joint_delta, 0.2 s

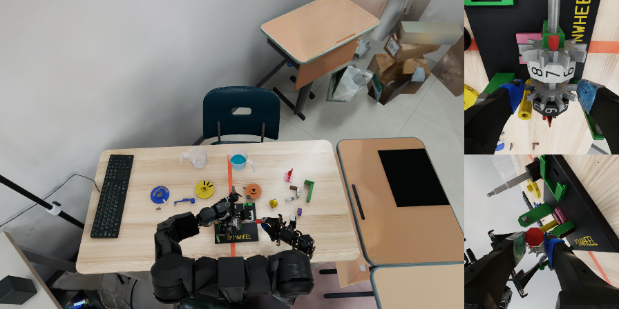R joints -4 2 33 66 79 3 -78, 249 -129 89, 59 73 -35, -50 -1 -87, 18. L joints -47 -14 78 80 -43 -25 79, 246 12 90, 1 -2 -100, -100 -2 -1, 56. Camera -87 -10 1242, 50 0 -87, -3 -100 -2

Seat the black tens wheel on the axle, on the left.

R497493496509496500504486 L500500500500500500500486
